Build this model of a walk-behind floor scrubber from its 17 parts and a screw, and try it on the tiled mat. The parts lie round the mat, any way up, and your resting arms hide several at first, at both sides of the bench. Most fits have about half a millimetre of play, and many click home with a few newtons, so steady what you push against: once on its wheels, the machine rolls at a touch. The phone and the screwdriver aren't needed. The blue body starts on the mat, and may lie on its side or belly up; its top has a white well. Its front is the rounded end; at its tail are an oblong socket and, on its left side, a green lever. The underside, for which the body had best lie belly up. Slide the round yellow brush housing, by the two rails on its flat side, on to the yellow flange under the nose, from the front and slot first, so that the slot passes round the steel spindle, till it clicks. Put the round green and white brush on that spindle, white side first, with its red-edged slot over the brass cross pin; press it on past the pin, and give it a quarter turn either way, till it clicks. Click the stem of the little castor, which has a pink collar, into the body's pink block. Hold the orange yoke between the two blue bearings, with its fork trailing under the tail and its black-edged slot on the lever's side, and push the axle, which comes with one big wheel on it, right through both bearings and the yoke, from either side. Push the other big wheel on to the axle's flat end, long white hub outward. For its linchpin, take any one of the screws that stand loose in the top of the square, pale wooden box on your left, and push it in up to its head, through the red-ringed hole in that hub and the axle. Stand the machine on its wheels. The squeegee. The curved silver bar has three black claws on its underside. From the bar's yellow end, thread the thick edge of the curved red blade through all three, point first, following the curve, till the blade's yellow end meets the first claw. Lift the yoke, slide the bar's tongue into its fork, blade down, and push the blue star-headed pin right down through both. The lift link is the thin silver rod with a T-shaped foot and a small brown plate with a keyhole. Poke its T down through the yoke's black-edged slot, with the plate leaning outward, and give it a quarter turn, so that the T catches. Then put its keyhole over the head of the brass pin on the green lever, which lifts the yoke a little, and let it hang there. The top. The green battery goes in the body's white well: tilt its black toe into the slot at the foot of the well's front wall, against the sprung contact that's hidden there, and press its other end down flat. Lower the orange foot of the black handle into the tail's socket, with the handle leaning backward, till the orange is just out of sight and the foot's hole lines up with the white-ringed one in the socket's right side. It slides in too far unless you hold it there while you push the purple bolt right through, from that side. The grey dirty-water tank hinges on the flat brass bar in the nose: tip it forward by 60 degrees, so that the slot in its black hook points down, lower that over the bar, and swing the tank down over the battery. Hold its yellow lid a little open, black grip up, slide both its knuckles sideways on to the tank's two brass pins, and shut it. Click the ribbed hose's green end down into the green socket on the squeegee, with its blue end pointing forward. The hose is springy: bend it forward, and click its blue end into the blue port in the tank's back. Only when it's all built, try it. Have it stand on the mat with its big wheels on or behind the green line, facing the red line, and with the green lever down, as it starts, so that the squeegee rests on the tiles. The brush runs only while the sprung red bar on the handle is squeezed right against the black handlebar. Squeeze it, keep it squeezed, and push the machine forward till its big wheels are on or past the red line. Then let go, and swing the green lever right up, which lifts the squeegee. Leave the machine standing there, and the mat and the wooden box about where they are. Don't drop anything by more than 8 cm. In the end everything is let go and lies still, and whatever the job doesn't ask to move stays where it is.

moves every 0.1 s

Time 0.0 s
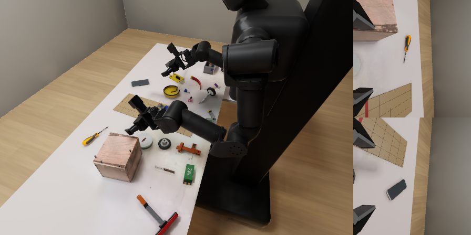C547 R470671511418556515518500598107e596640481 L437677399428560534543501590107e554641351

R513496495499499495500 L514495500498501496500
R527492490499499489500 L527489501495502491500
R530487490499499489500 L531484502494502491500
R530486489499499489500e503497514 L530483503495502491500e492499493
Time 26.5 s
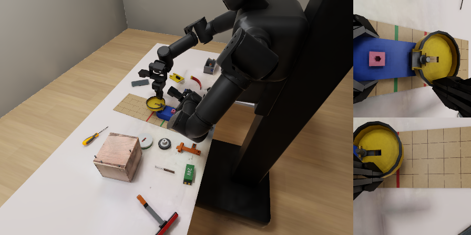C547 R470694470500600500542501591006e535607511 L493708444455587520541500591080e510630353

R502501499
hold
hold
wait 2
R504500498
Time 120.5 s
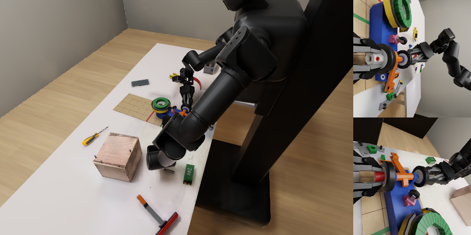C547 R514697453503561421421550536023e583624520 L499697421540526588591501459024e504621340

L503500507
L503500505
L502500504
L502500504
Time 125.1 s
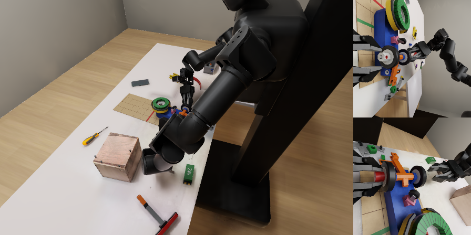C547 R514697453503561421421550536023e583624520 L495691411543529586589503454033e502615333

L481472484496509511500
L480482483496511513500
L480489482495511513500
L480490481494512513500
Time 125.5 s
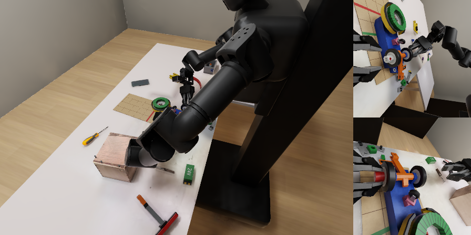C547 R514697453503561421421550536023e583624520 L488684403550543575578515440033e496604328

L480489482494512513500
L479488482495512513500
L479489481495512513500
L479489482495511514500
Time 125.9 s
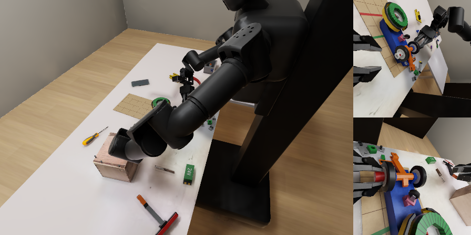C547 R514697453503561421421550536023e583624520 L481681396553559561562522425033e493597326

L479488482495511514500e498487494
L479488482495512513500e498489495
L478488483496511513500
L479488483496511513500
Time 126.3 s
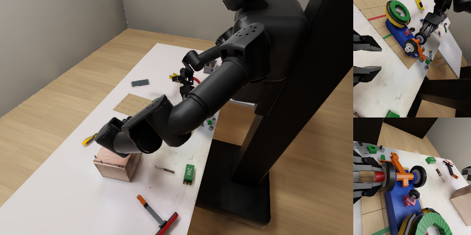C547 R514697453503561421421550536023e583624520 L473677388550573547543526413033e491592325

L479488482495511513500
L480488482495512513500
L480487482495512513500
L480487482495512513500
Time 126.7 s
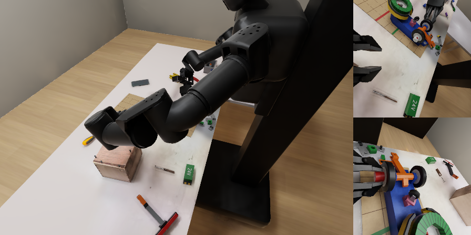C547 R514697453503561421421550536023e583624520 L465673380543585531521524405033e490587324

L480487483495512513500
L480488483495512513500
L480488483496512513500
L480488483496512513500
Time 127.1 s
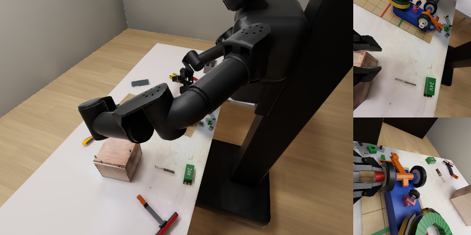C547 R514697453503561421421550536023e583624520 L458669372530594517499518402033e489582323

L481487483495512513500
L481487483496512513500
L489492491498506508500
L490493492498505507500
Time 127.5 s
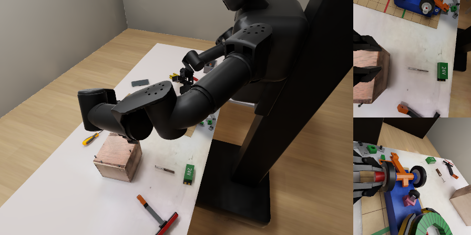C547 R514697453503561421421550536023e583624520 L451666366517598508483511402033e490579320

L489493489497508508500
L488491490498507507500
L493494495499504504500
L495496495499503504500
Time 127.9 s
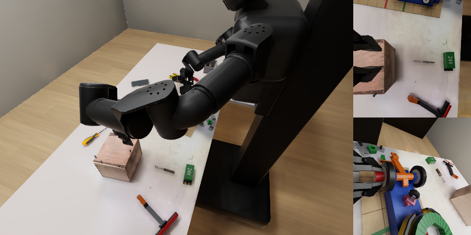C547 R514697453503561421421550536023e583624520 L448664363509600504474506404033e491577319

L495496493498504504500
L494495494498503504500
L494496495499503504500
L495497495499503504500
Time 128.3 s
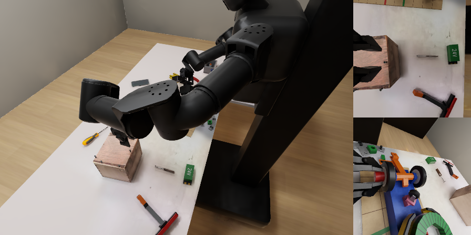C547 R514697453503561421421550536023e583624520 L445662360503600501469502405033e492576318

L495496495499503503500
L495496495499503503500
L497497497
hold
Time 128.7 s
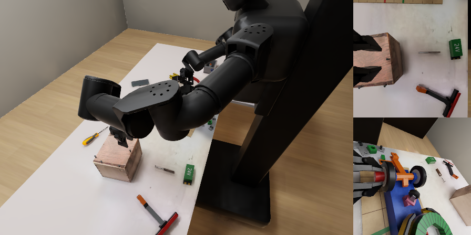C547 R514697453503561421421550536023e583624520 L444661359500600500466500406033e492576318

hold
hold
L500513499
L500528499
L502531499
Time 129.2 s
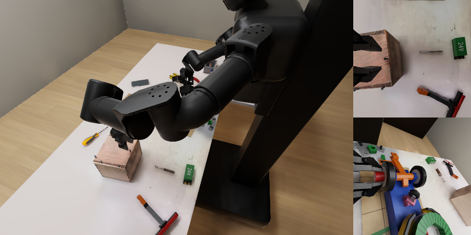C547 R514697453503561421421550536023e583624520 L443668359499600500466500406033e492578318

L502525499
L501521499
L502519499
L502511499
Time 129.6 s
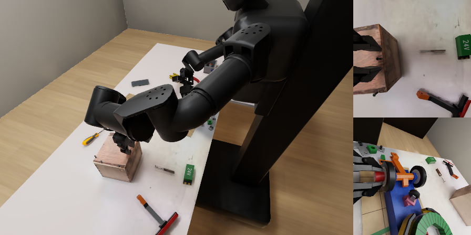C547 R514697453503561421421550536023e583624520 L444675359500600500466500406033e491581320

L502505499
L500502499500500500467
L500502499500500500467
L501501500500500500480
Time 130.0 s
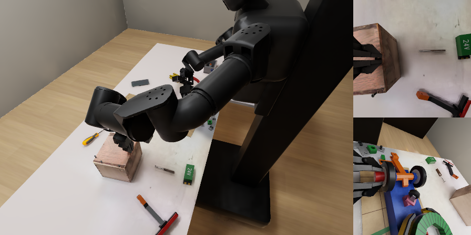C547 R514697453503561421421550536023e583624520 L444676359500600500465500406006e491581320

L501501500500500500495
L501501499500500500495
L501501499500499500495
L500496499
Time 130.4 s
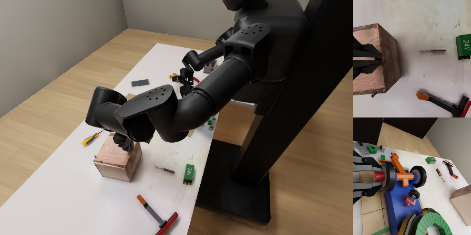C547 R514697453503561421421550536023e583624520 L444676359500600500466500406006e491581320

L501490499
L500475499
L500464500
L497475501
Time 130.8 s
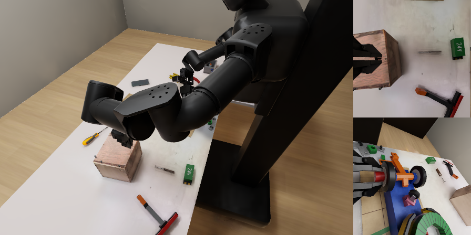C547 R514697453503561421421550536023e583624520 L444666359500600500466500406006e492578318

L498492500
hold
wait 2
L509503510500508500495
L519506520499516500495
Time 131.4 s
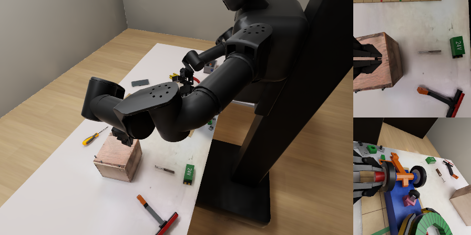C547 R514697453503561421421550536023e583624520 L446665361499600500459499409006e492577318

L524507527500519499495
L524507527500519500495
L523507526500519500495
L524507526500519500495
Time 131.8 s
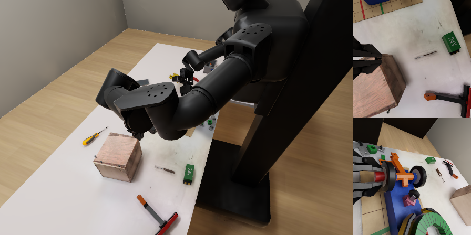C547 R514697453503561421421550536023e583624520 L455668372499600499436499423006e490579320

L523507526500519500495
L524507526500519500495
L524506526500519500495
L524507526500519500495
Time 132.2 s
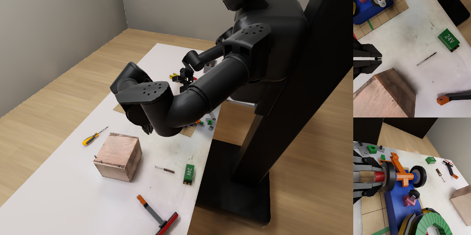C547 R514697453503561421421550536023e583624520 L464671382497600500417498444006e487581325

L524507525500519500495
L525508525499519499495
L525508525499519499495e488500521
L525507525500519500495e488498522
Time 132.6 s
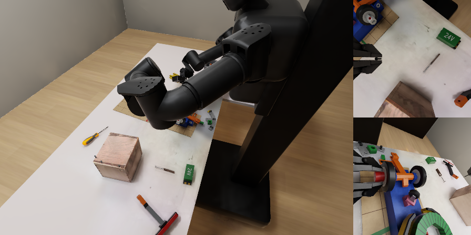C547 R514697453503561421421550536023e583624520 L474674393498600500405498469006e483583333

L522506524500519501495
L523506525500519500495
L524507525499519500495
L524507525499519500495
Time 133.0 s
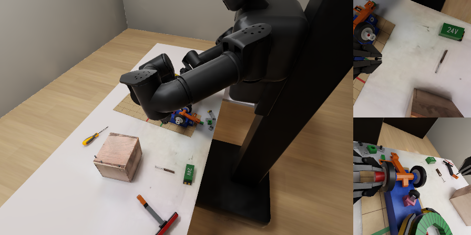C547 R514697453503561421421550536023e583624520 L483676403496600500400496496006e480584343

L525507525500519500495e490495532
L525507524500519500495e490492534
L521506523499519501495
L521507523499518500495
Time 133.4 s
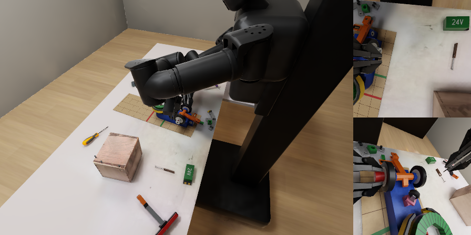C547 R514697453503561421421550536023e583624520 L492678413496600501403496523006e476583357

L514504514499511500495
L513505511500509500495e497490522
L513506513500511500495e497488525
L510504512499511501495
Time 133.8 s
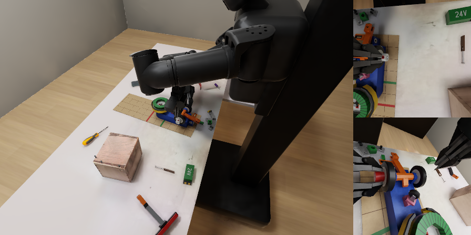C547 R514697453503561421421550536023e583624520 L498680419496600501407496538006e475581366

L508503508500507500495
L504507504500503500495
L501509501e500498508
L501510501e500498507
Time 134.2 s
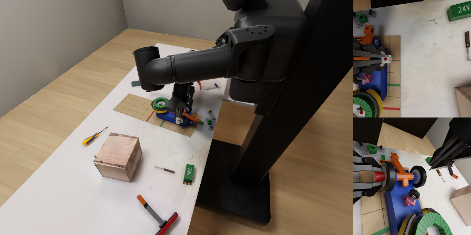C547 R514697453503561421421550536023e583624520 L499683421496600501409496542006e475582370

L499508500
L500508500
L501508500
L502508500
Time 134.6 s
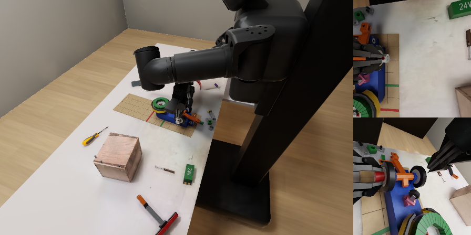C547 R514697453503561421421550536023e583624520 L499686421495600501409495542006e476582371

L502505501
L501502501
L501501501
hold
L501502500
L502502500
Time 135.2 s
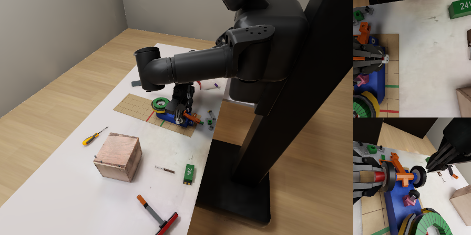C547 R514697453503561421421550536023e583624520 L499687421496600501409496542006e476583371

L501503500
L501504500
L501505501
L501505501
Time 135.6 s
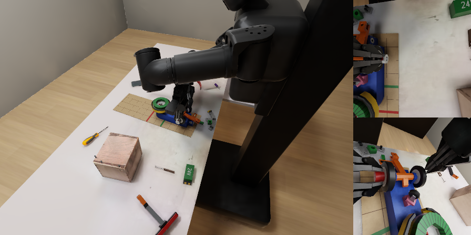C547 R514697453503561421421550536023e583624520 L499688421495600501409495542006e476584371

L501505500
L501504500
L502504500
L501505500
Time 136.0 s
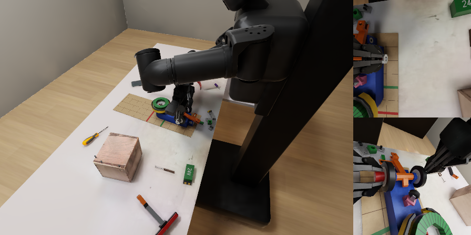C547 R514697453503561421421550536023e583624520 L499689421496600501409496542006e476584372

L501505500
L501505500
L501503501
L501502501
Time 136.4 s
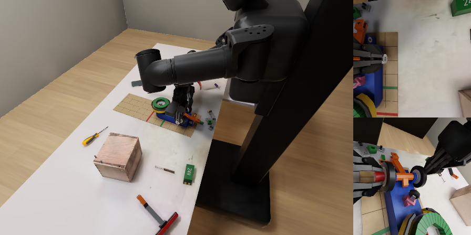C547 R514697453503561421421550536023e583624520 L499690421496600501409496542006e476585372

L501501500
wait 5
L501503500
L501505500
L500505500
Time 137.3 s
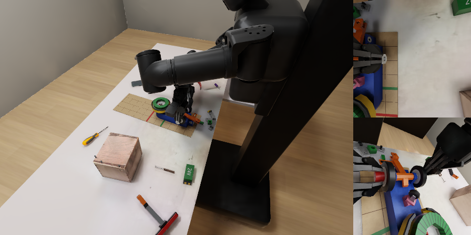C547 R514697453503561421421550536023e583624520 L499692421496600501409496542006e477586372

L500504500
L500504499
L500503499
L500502499
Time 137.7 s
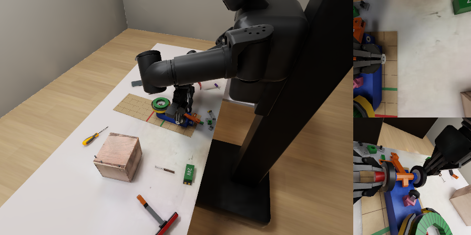C547 R514697453503561421421550536023e583624520 L499693421496600501409496542006e477586372

hold
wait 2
L500501499499501500514
L500500500499501500506
hold
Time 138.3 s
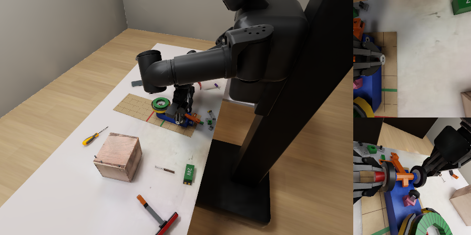C547 R514697453503561421421550536023e583624520 L499693421496600501410496542013e477586373

hold
hold
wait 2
L500495500
L500491500
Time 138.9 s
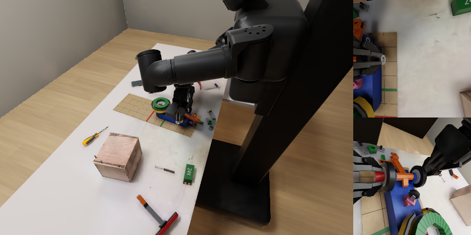C547 R514697453503561421421550536023e583624520 L499692421496600500410496542012e477586373

L499493501501500500488
L499497501501500500488
hold
hold
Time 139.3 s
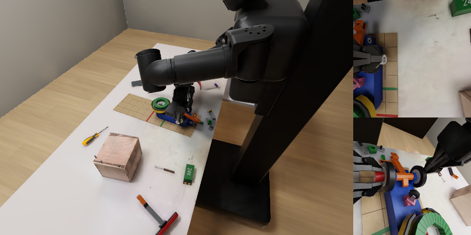C547 R514697453503561421421550536023e583624520 L499691421496600501410496542000e476585372

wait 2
L500502500
L500505500
L500506499
L501507499
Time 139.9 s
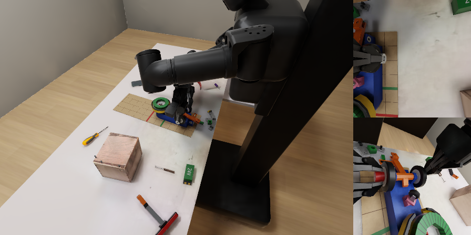C547 R514697453503561421421550536023e583624520 L499692421496600501409496542000e477586372

L501507499
L502507499
L502505499e502508498
L502503499e502507498
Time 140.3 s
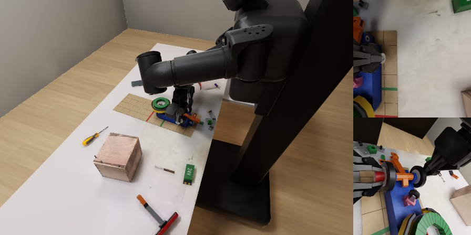C547 R514697453503561421421550536023e583624520 L499693421496600501410496543000e477587372

L502499499
L502496499
L502486499500500500540
L500476499500500500540
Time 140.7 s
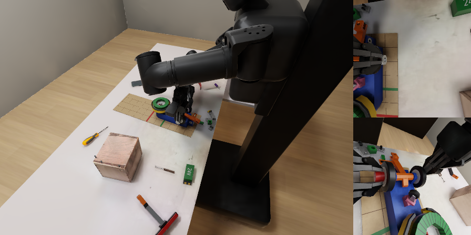C547 R514697453503561421421550536023e583624520 L500690421497600501409497542019e476586371

L500472500500500500530
L500472501500500501511
L499484501
L498495501
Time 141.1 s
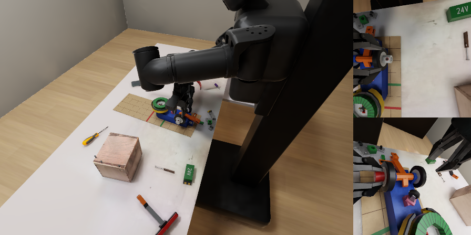C547 R514697453503561421421550536023e583624520 L500681421496600501409496542039e475581370

hold
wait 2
R500500500500500500520
R500500500500500500520
R500499500500500500517
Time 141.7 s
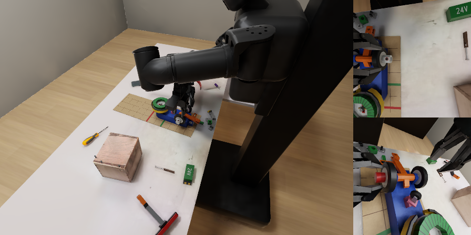C547 R515698453504562421422551536039e583624520 L500681421496600501409496542039e475581370

R497498501500500501505
R497497501
R497497500
R497497500
R497492507
R497486514
